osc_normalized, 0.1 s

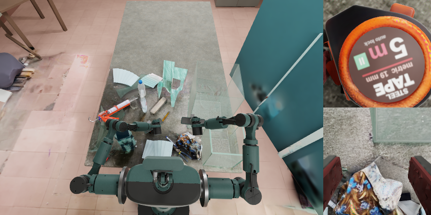R 469 -189 205, 40 -4 -91, -9 -100 0, 46. L 498 120 33, 27 21 -94, 61 -80 0, 68. Camera -128 -9 1357, 53 3 -85, 3 -100 -1

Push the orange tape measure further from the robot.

[0.000, 0.000, 0.000, 0.000, 0.000, 0.000, -0.08, -0.004, 0.037, -0.002, 0.000, 0.000, 0.000, 0.39]
